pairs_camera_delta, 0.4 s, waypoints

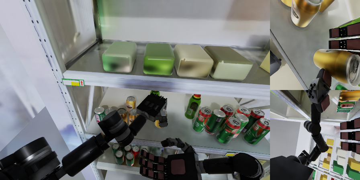R 101 265 575, -52 -51 68, -81 55 -21, 84, tips -30 89 163, -4 178 201, -5 203 177, -4 221 147. L 149 169 762, 91 33 24, 13 32 -94, 46, tips -26 -96 160, -15 -165 175, -36 -163 134, -36 -180 106. Base. Camera 685, 1 -81 -59

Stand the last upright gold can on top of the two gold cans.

R: position x=+0 y=+0 z=+0 rotation rx=-0.1 ry=+0.0 rz=+0.0 grip=-1 thumb thumb_x=+0 thumb_y=+0 thumb_z=+0 index index_x=+0 index_y=+0 index_z=+0 middle middle_x=+0 middle_y=+0 middle_z=+0 ring ring_x=+0 ring_y=+0 ring_z=+0 | L: position x=+0 y=-69 z=-50 grip=-1 thumb thumb_x=+0 thumb_y=+0 thumb_z=+0 index index_x=+0 index_y=+0 index_z=+0 middle middle_x=+0 middle_y=+0 middle_z=+0 | base forward=+0 left=+0 turn_left=+0.0
